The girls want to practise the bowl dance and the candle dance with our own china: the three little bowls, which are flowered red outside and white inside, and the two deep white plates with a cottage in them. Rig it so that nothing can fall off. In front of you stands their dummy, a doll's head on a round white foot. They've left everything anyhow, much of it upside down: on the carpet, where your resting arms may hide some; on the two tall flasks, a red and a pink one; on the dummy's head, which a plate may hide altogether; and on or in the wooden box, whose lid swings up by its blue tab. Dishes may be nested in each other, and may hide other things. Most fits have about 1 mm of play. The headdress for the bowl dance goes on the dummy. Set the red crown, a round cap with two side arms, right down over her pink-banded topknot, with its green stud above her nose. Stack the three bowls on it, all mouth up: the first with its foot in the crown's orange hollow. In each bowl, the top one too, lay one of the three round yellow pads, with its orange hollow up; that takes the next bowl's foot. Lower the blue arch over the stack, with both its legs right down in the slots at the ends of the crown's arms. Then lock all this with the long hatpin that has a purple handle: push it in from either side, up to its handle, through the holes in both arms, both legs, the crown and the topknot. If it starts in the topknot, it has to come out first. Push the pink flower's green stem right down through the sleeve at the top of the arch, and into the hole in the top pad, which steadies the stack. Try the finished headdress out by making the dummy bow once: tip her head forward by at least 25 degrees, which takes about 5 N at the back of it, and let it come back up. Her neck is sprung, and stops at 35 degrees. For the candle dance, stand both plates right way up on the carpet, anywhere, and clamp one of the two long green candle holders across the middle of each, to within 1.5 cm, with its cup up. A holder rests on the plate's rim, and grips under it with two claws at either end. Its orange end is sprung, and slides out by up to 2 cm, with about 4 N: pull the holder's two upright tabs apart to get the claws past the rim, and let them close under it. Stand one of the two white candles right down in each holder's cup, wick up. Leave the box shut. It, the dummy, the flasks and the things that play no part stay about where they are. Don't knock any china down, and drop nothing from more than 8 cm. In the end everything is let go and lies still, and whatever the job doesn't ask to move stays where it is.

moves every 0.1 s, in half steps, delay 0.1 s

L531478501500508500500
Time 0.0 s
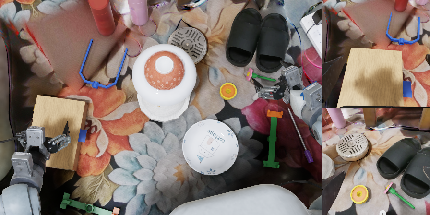C578 R579804342460559571587500549101e631734205 L421803305506560580600499494102e445740160

L559456502500516500500
L591432506500524502500
L606422505500526502500
L615412508500528500500
L616412506500528502500e449478508
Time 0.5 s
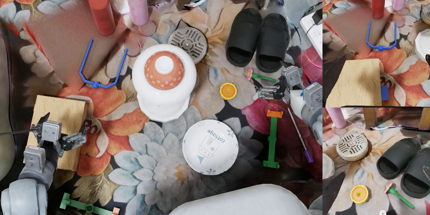C578 R579804342460559571587500549101e631734205 L439790306518561577597499478102e440737160

L613412509501530502500e442480519
L615412510502530500500
L613412511502530500500
L616410514502532500500e352426583
L606416536501546502483e314400644
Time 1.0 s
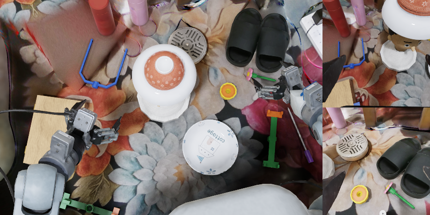C578 R579804342460559571587500549101e631734205 L468769309537562570589498454102e426732169

L599432549499562506483
L574446578501566506465
L559458595501568506474e464478716
L545488585499544504483e491490664
L538516565499522504495
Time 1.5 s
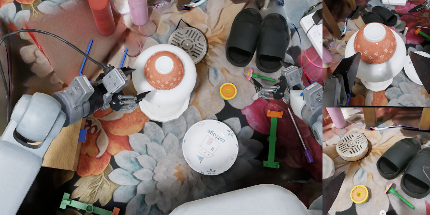C578 R579804342460559571587500549101e631734205 L491754323566563541553500415065e400720210

L526522527500508502500
L506510508
hold
hold
hold
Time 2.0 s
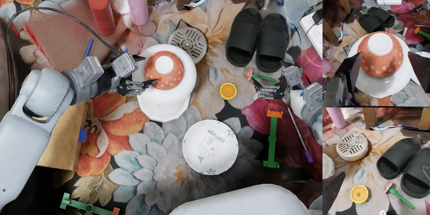C578 R579804342460559571587500549101e631734205 L496756329568564536547500412062e402721223

L511520513
L525540525
L539546524
L537540524e516510535
L529528517e507498529
L520520511
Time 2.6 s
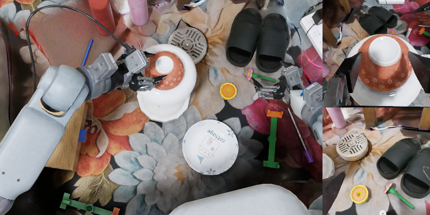C578 R579804342460559571587500549101e631734205 L502765334567564537548501412062e405725228

L511508505
L506502501
L501500502500500500460
L501500502500500500460
L502500500500500500460
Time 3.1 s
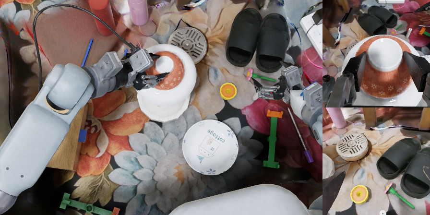C578 R579804342460559571587500549101e631734205 L504767335568564537548500412048e406725230

L500500500500500500460
L500500500500500500460
L500500500500500500460
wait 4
R478474497504482507500 L502468500
R456448493509464513500 L502434500
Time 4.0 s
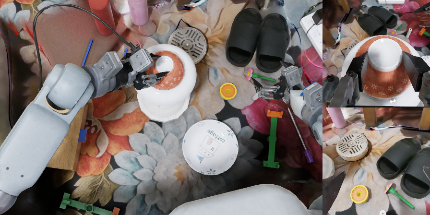C578 R577803341457558570586501552101e632733206 L504766335567564536548500412046e405724229

R444424492513450515500 L488414499
R431412489514440520500 L470416495e465448500
R423406494513438514500 L427458480e448432460
R419412495511438505500 L392496469
R407412492509440496500 L372528458
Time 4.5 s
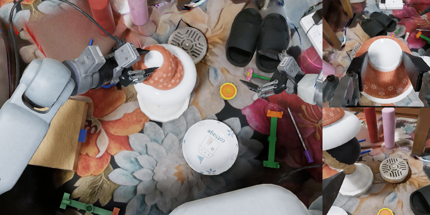C578 R559782338421543544550504587101e643727222 L494752332568563537547501412046e398714226

R405414493507444489500 L375532457
R394420486504450483489 L386558462
R390424487503456478489 L401584467
R381438483500470475463 L433616471
R376448486496484472469 L458636479
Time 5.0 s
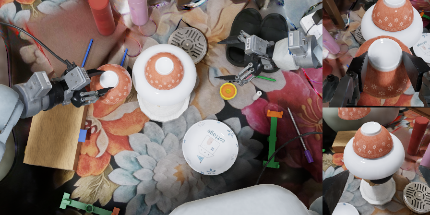C578 R534764335417555508509499600088e644724252 L466766323568563537547502412046e392704209

R395480484498490485479 L483644484
R419504493501494494494 L493644488
R464518497e486500525 L495642488
R486504499e504486516 L495642488e540572512
R503500505 L492644490e546576515
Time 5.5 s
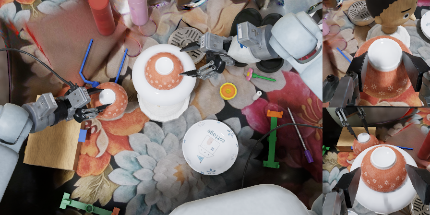C578 R515761332423564502503500600062e635727268 L463800320568564537547501412046e397715211

L492642492
L490626491
L490612489
Re512480509 L491588494
Re514476510 L493574496
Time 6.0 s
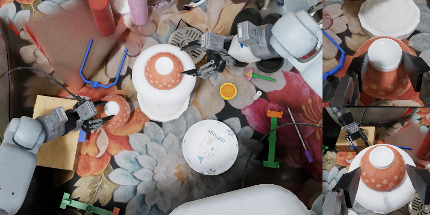C578 R515761333423564502503500600062e636726269 L463831319568564537547501412046e407730216

R504502501 L494540501
L495514503
L499498506
L501496504
L501498502
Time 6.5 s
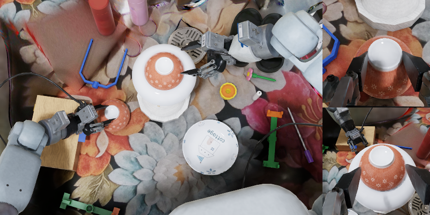C578 R516761333423564502503500600062e638723270 L462839318567564537548500412046e411734219

L501498502
L501498502
L501498502
L501496502
L501498502
L501498502
L501498502
L501498502
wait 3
L500516500
L500534500
L499536498
L497530495
L497516497
L499508498
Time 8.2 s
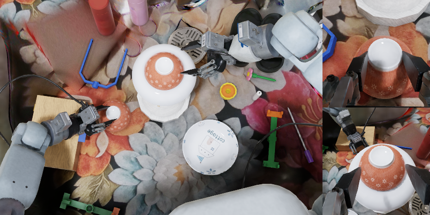C578 R516761333423564502503500600062e638723270 L462844318568564537548500412046e415737221

hold
hold
hold
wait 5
L500500498500500498514
L500500500500500500513
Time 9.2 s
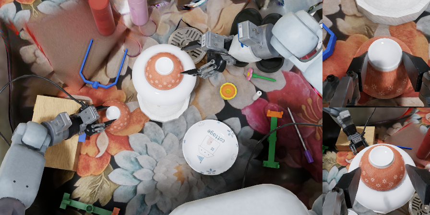C578 R516761333423564502503500600062e638723270 L462845318568564537548500412046e414736221

L482484491500500500511
L465466483
L454460478
L460462480
L480478489
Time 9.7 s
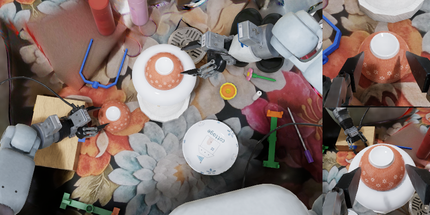C578 R516761333423564502503500600062e638723270 L456839315568564536547500412057e410733218

L492492498
hold
hold
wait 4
R480518499
R461534501
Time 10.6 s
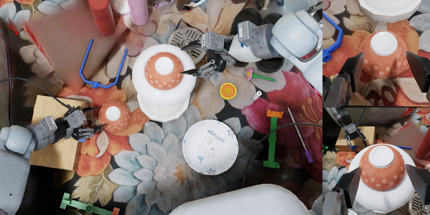C578 R515762333423564503503499600062e637723270 L454837314568563537547500412057e408731216

R453538497
R460534503
R470526503e485502519
R479518501e494494517
R493510502
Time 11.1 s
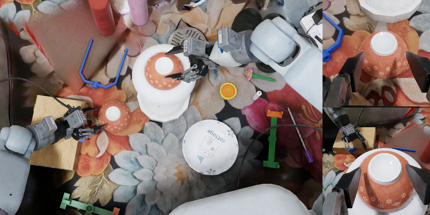C578 R506770333423564502503500600062e631728273 L454837314568563537547500412057e408731216

R498504501
R500500502500498502460
R498500501500498502460
R500500502500500500460
R500502500500500500460
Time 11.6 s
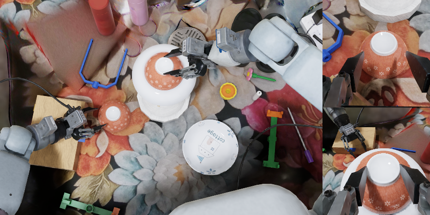C578 R505770333423563502502499600045e631727274 L454837314568563537547500412057e408731216

R500502500498500500460
R500500500498500500460
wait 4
R512478495
R526452488
R564456473
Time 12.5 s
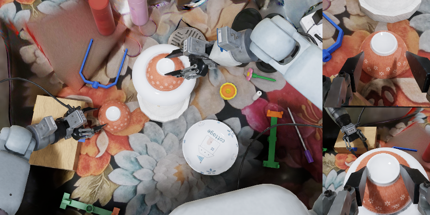C578 R507768332423564501502501600045e634725272 L454837314568563537547500412057e408731216

R597474456
R617496442e601400424
R616498440e597374425
R604528435
R592554428
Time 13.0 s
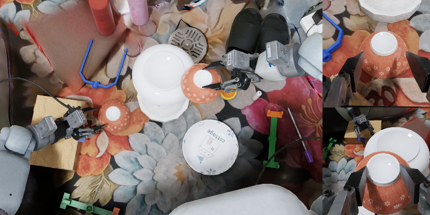C578 R532764321422563502502500600045e653705258 L454837314568563537547500412057e408731216

R561588426
R537608433
R515620438
R506624444
R499622446
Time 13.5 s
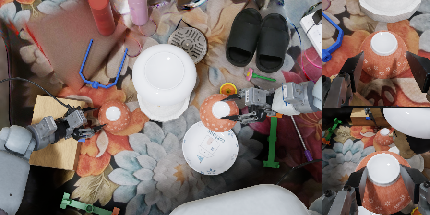C578 R544788305423564501501499600045e658696250 L454837314568563537547500412057e408731216

R500622449
R502624449e472578462
R502624449e469578459
R502608457
R504594466
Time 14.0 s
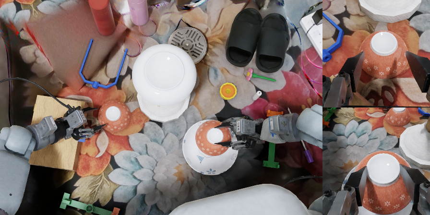C578 R543819292423563501501500600045e652715242 L454837314568563537547500412057e408731216

R505576481
R504566491
R501534504
R501510504
R499498504
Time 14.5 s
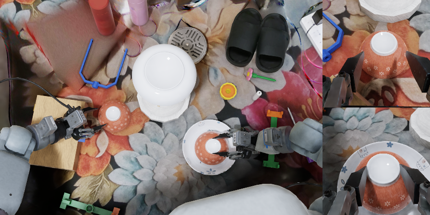C578 R544835288423564501502501600045e646724239 L454837314568563537547500412057e408731216

R499498504
R499498504
R497496503
R498496501
R498496501
R498496501
R498496501
R498496501
R498498501
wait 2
L511478497494494484500
L524456494488488466500
L529440491483482453500
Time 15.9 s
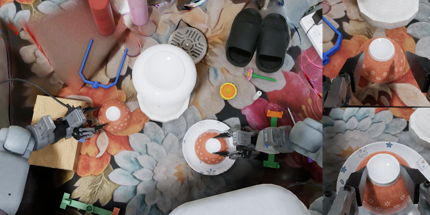C578 R544834288423564501502501600045e646724239 L456833314572558537550494413057e409732215

L538430489479480443500
L540428487479480441500
L540428489479478441500
L540434487477480441500
L543438486478480439500
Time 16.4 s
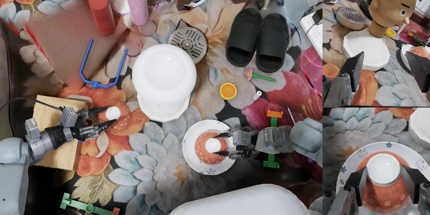C578 R544834288423563501502501600045e646724239 L465814312586523545550452428057e413736211

L544446488480478439500
L545452484480480439500
L545456484480480439491
L545460486478480439491
L545466484478480439488
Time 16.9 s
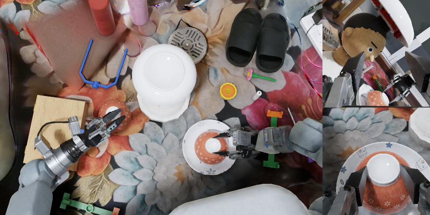C578 R544834288423563501502501600045e646724239 L475801310578486561525418449053e422744202

L547466487480480439492
L547468487480480439489
L546468491480480439492
L545470511487488460495
L542470531495494480500e544516488
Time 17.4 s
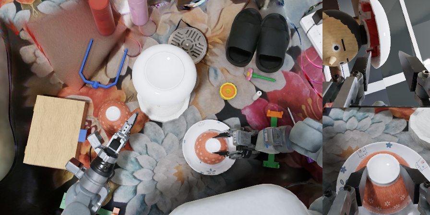C578 R544834288423563501502500600045e646724239 L486793307552464578485407467038e437750191

L518476529499496494500e526510496
L506490508
L500502498
hold
hold
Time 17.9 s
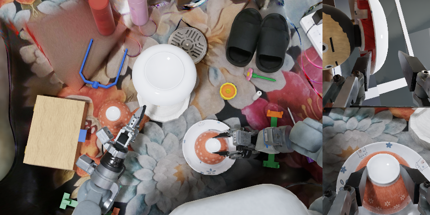C578 R544834288423563501502500600045e646724239 L489790311548463579481407468037e442752189

L514492520
L523484541
L527472550
L525472547
L520478536
L516482527
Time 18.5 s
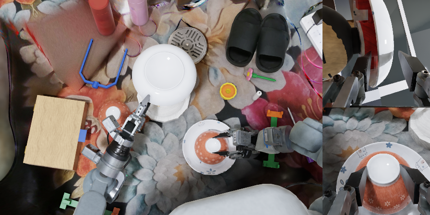C578 R544834288423563501502500600045e646724239 L494787320548464580481407469037e444754192

L509490515
L502494507
L501498502500500500463
L501498502500500500463
L501496502500500500475
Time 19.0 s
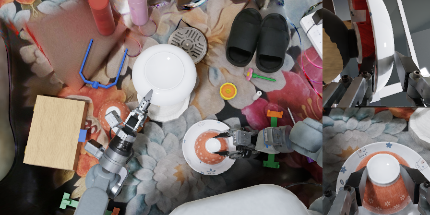C578 R544834288423563501502500600045e646724239 L496785322548463579481407468023e444754194

L500502502500500500480
L500504502500500500480
L500506500500500500480
L500506500
L500506500
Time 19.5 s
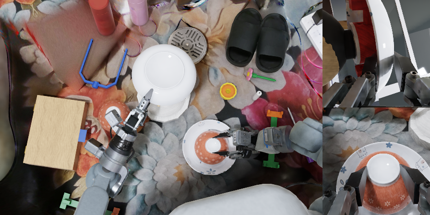C578 R544834288423563501502500600045e646724239 L496784322548462579480408468020e444754194

L500506500
L500506500
L500506500
L500504500
L500504500
L500504502
L500486500
L500468500
L499452496
L499448496500500500483
L499454496500500500486
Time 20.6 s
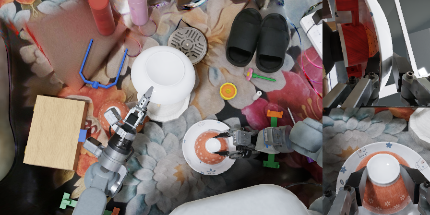C578 R544834288423563501502500600045e646724239 L496778323548463579481407468014e442753191

L498458493500500500488
L499468496502500499489
L499482498502500499490
L498494500502500499491
L499494498502500499491
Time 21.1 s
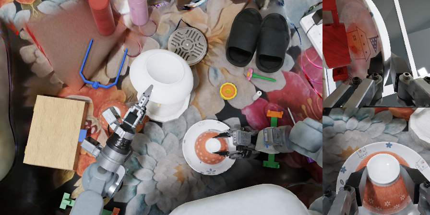C578 R544834288423563501502500600045e646724239 L496773322549463579481407469010e440751187

L498496500
L500496500
L500496500
L500496500
L500496500
L500496500
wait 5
L500466500
L500436500
L499408498503500503491
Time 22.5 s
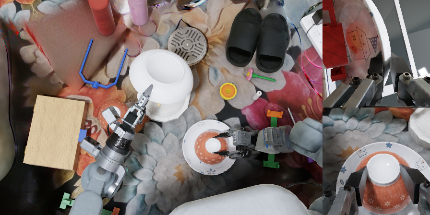C578 R544834288423563501502500600045e646724239 L496770322549464579481407469010e438750186

L499402496502502507491
L495424486505508520491
L495450480509514531491
L490468481509514539491e442460494
L492466482508514541491e444456494
